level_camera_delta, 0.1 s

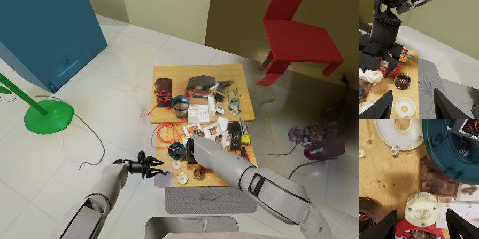R 68 1008 325, 0 100 0, -2 0 100, 56. L -99 900 244, 100 0 0, 0 -35 -94, 47. Base. Camera 1059, -1 86 50, 100 1 0

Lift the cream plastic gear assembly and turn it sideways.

R501505500500500500500 L500500500500500500501 B500500500
